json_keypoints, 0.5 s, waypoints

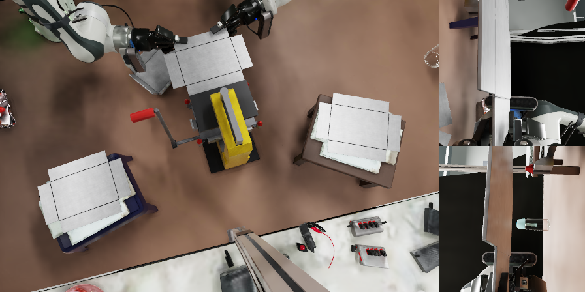R 315 -35 209, 27 96 3, 4 2 -100, 3. L 306 74 208, 37 -93 0, -2 -1 100, 24. Camera 872 -43 1078, -20 5 -98, 23 97 0
{"right": {"points": [281.9, -150.4, 205.8, 314.1, -35.2, 220.7, 315.0, -34.7, 197.5]}, "left": {"points": [262.1, 185.3, 207.2, 305.4, 73.5, 229.4, 306.5, 73.8, 185.6]}}

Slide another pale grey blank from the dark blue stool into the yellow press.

{"right": {"points": [282.2, -152.2, 205.3, 315.0, -37.1, 218.8, 315.7, -36.7, 198.7]}, "left": {"points": [261.1, 188.1, 207.8, 304.5, 76.3, 230.2, 305.5, 76.5, 186.2]}}
